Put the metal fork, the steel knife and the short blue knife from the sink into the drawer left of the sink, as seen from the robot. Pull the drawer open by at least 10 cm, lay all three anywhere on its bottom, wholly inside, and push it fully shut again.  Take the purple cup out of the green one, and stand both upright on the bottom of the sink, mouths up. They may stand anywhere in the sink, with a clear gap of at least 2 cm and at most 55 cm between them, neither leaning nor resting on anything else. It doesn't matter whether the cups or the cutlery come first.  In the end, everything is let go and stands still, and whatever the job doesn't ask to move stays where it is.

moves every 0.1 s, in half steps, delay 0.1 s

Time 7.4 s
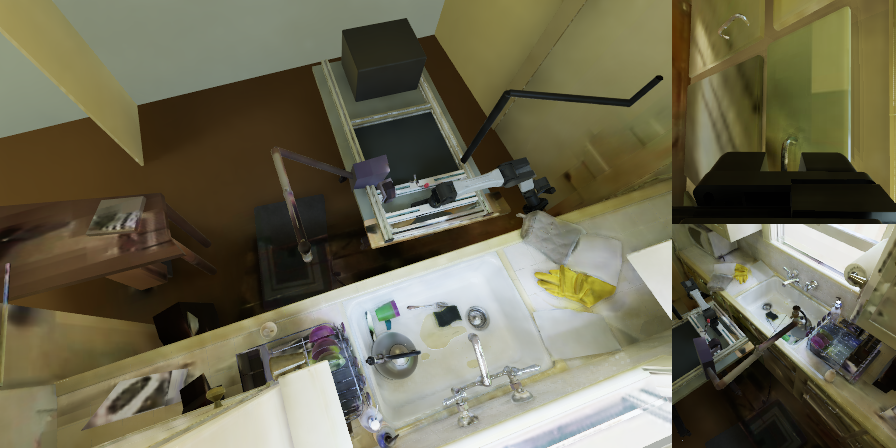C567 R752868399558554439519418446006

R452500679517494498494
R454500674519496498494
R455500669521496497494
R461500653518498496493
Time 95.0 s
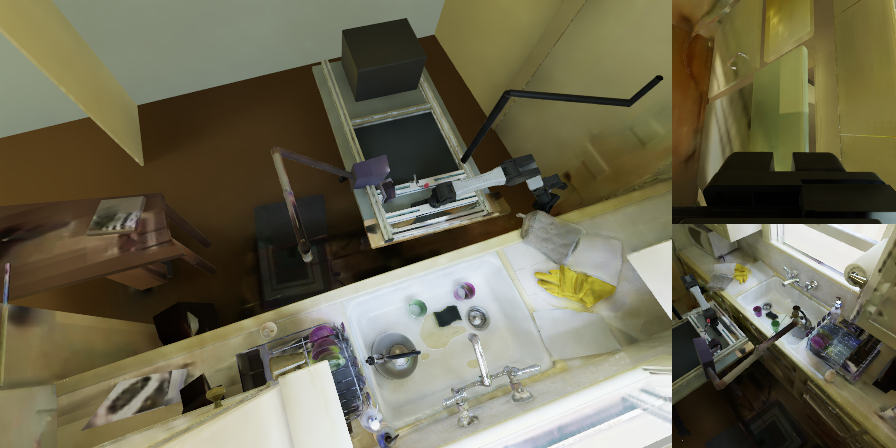C567 R759857397565560453522426436000

R485522410486512509500
R484522412486512507500
R481522420484512508500
R480522427484512508500
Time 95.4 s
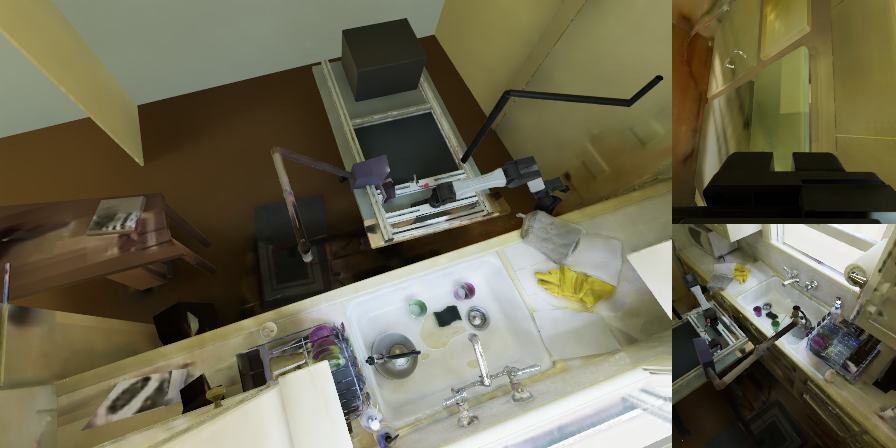C567 R760857394565560454523427436000

R478522433484512508500
R477522434484514508500
R477522434484514508500
R477522434484514508500
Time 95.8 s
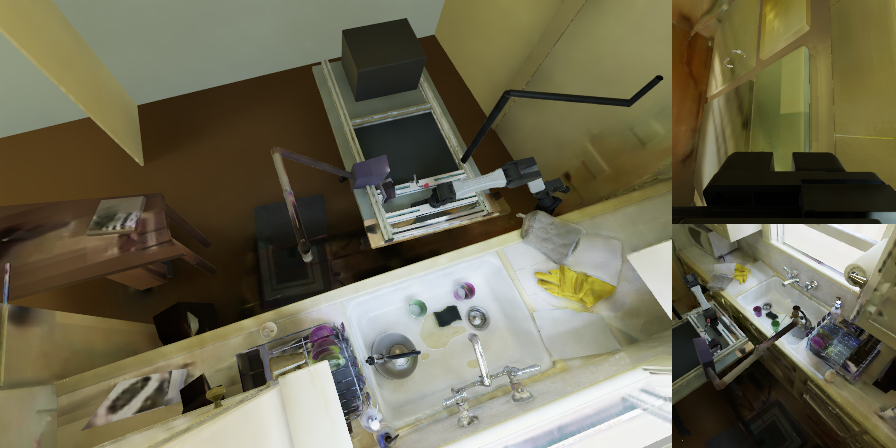C567 R760857393565561455523427436000

R476522438484514508500
R476522447486512507500
R475522448486512507500
R475522448487514506500
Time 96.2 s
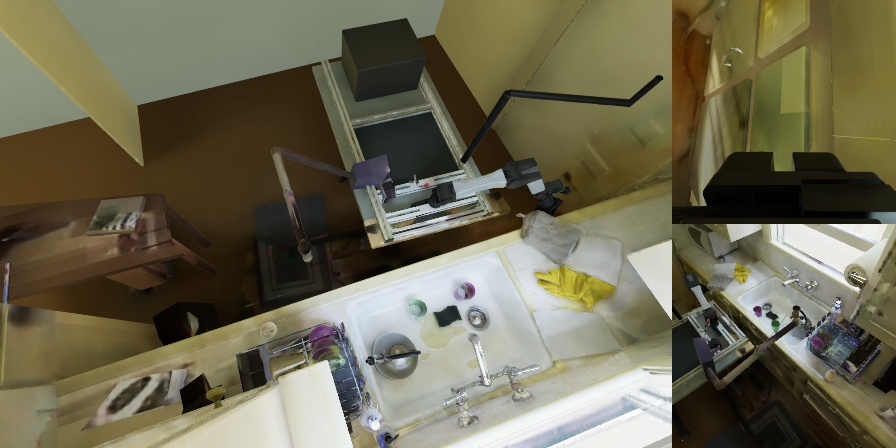C567 R761857392565560454524426437000

R485478460488514499500
R497436470491514491500
R478446495490514494500
R458454523489514496500
R434460548486514498523
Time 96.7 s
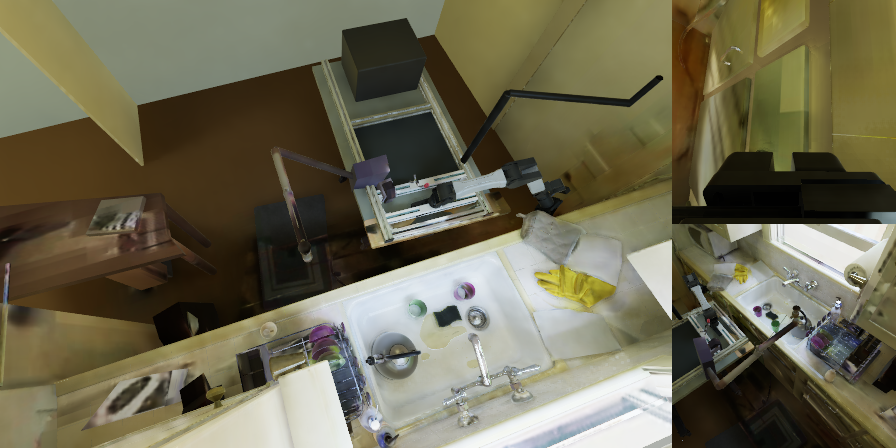C567 R760856392565560453524425438000

R421472572484512499523
R421486581486508498533
R429494582489504496518
R445496565494502496516
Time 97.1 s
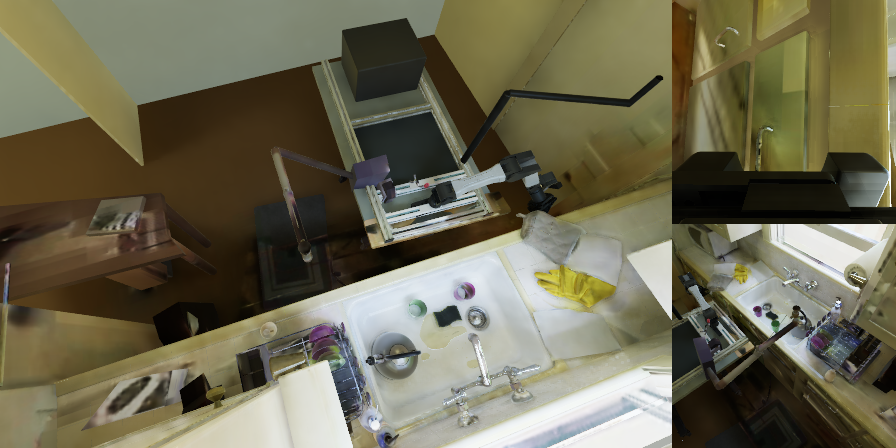C567 R749853396560555442521419446039

R459496549
R477490536
R487488533505498496500
R492486535507496496500
